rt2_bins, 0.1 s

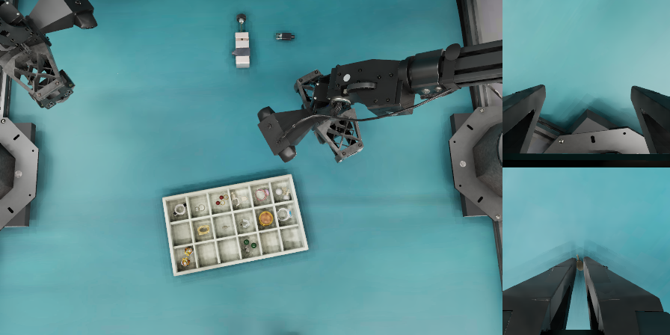R 74 -142 12, -1 -2 -100, 90 44 -1, 4. L 139 314 109, -1 1 -100, -81 -59 0, 63. Camera -152 -8 794, 20 0 -98, -2 -100 0

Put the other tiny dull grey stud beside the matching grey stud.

0 128 130 134 127 128 128 255 128 128 128 128 128 128 1
